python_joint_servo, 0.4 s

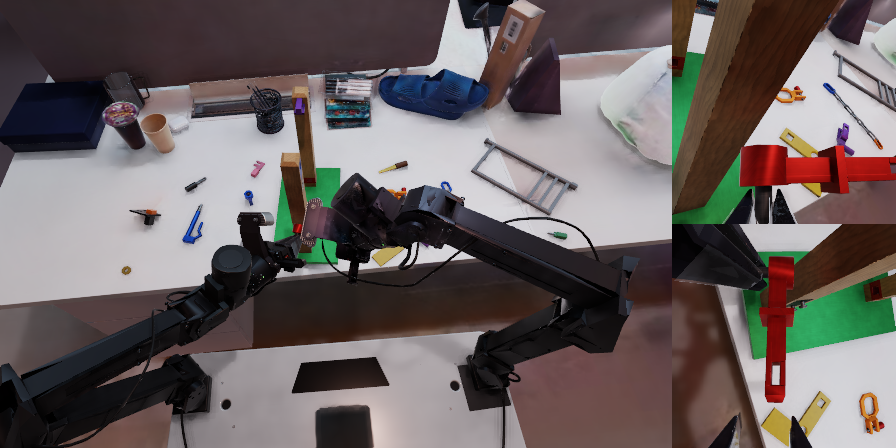R joints 58 80 85 -60 12 -25, 214 -20 234, 44 37 -82, 90 -25 37, 22. L joints -48 53 25 10 -8 -33, 248 71 173, 72 -61 -33, -41 -76 50, 8. Camera -145 8 863, 52 -3 -85, -8 -100 -2
right.servo_j([1.014, 1.388, 1.476, -1.047, 0.214, -0.438])
right.gripper.move(0.022)
left.servo_j([-0.841, 0.928, 0.436, 0.171, -0.133, -0.568])
left.gripper.move(0.008)

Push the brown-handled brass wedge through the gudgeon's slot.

right.servo_j([0.998, 1.391, 1.512, -1.088, 0.207, -0.442])
left.servo_j([-0.811, 0.876, 0.468, 0.074, -0.108, -0.561])
left.gripper.move(0.000)
